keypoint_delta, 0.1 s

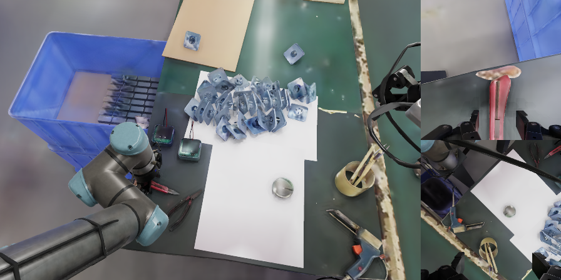R 306 425 219, 3 100 3, -59 -1 81, 87. L -180 874 289, 0 100 0, 35 0 94, 52. Camera 902, 0 89 45, 100 0 0

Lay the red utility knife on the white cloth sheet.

R500500500503500497497500504 L497504501499500495502500504
